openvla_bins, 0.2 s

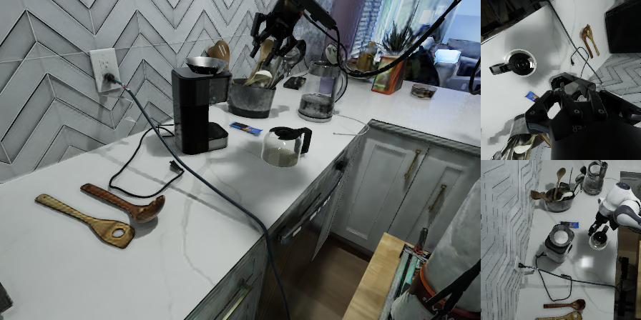R 55 -280 737, -51 80 32, -81 -32 -50, 45. Camera 468, 6 -85 -53

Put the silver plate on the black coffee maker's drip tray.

122 120 139 126 128 136 131
